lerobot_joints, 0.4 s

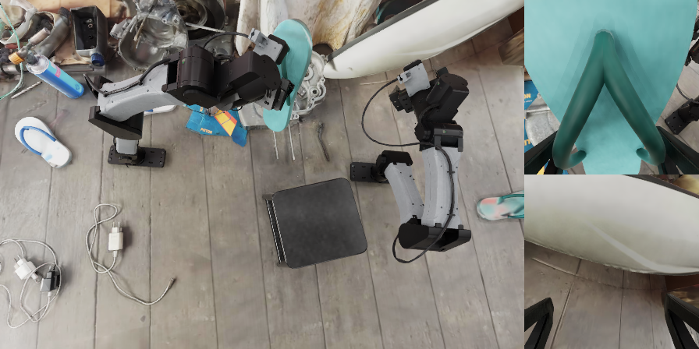R joints -1 29 34 -32 6 -45, 244 -454 218, 88 -11 -46, 26 -70 67, 97. L joints -86 118 144 -73 -32 -46, 126 -42 353, 57 -53 -63, -53 -82 21, 73. Camera -204 -29 890, 19 1 -98, 7 -100 0
{"right_j1.pos": -0.5, "right_j2.pos": 29.3, "right_j3.pos": 33.7, "right_j4.pos": -31.7, "right_j5.pos": 5.5, "right_j6.pos": -45.5, "right_grip.pos": 99, "left_j1.pos": -85.7, "left_j2.pos": 118.4, "left_j3.pos": 144.3, "left_j4.pos": -73.4, "left_j5.pos": -32.3, "left_j6.pos": -46.2, "left_grip.pos": 74}

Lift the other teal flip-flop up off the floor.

{"right_j1.pos": 14.6, "right_j2.pos": 24.4, "right_j3.pos": 27.6, "right_j4.pos": -19.3, "right_j5.pos": 10.2, "right_j6.pos": -52.6, "right_grip.pos": 100, "left_j1.pos": -84.3, "left_j2.pos": 121.8, "left_j3.pos": 147.2, "left_j4.pos": -65.0, "left_j5.pos": -41.9, "left_j6.pos": -62.8, "left_grip.pos": 33}
